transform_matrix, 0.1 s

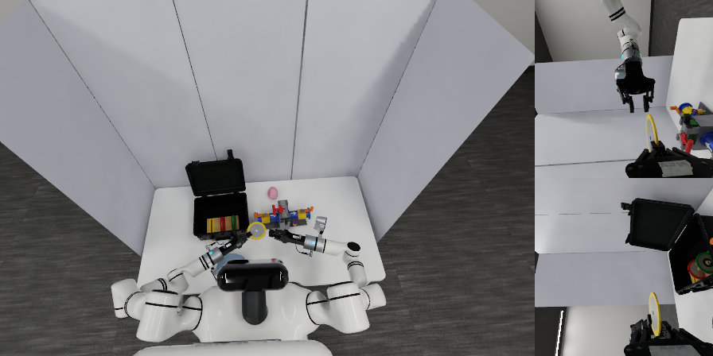R 325 -63 295, 29 96 0, 0 0 -100, 25. L 329 35 283, 53 -85 -1, 0 1 -100, 3. Camera -125 -44 1376, 56 -1 -83, -4 -100 -2
right matrix: 0.958 0.003 0.286 0.325 -0.286 -0.003 0.958 -0.063 0.004 -1.000 -0.002 0.295; gripper: 0.025
left matrix: -0.850 -0.003 0.527 0.329 -0.527 0.006 -0.850 0.035 0.000 -1.000 -0.006 0.283; gripper: 0.003

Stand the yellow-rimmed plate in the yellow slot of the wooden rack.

right matrix: 0.958 0.003 0.286 0.325 -0.286 0.001 0.958 -0.066 0.003 -1.000 0.002 0.298; gripper: 0.026
left matrix: -0.850 -0.003 0.527 0.329 -0.527 0.005 -0.850 0.035 -0.001 -1.000 -0.006 0.282; gripper: 0.000
